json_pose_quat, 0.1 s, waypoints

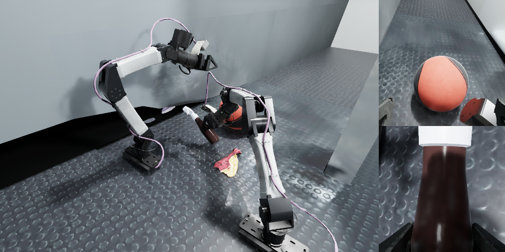R 272 149 116, -34 55 -76, 92 4 -39, 50. L 361 214 393, 88 -28 -38, -22 -96 19, 90. Camera -457 -352 691, 65 54 -54, 64 -77 0
{"right": {"position": [0.272, 0.149, 0.116], "rotation": [0.341, -0.690, -0.635, -0.066], "gripper": 0.050}, "left": {"position": [0.361, 0.214, 0.393], "rotation": [0.141, 0.830, -0.044, 0.538], "gripper": 0.090}}

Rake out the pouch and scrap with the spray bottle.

{"right": {"position": [0.276, 0.157, 0.144], "rotation": [0.491, -0.706, -0.509, -0.039], "gripper": 0.008}, "left": {"position": [0.323, 0.189, 0.366], "rotation": [0.144, 0.819, -0.003, 0.556]}}
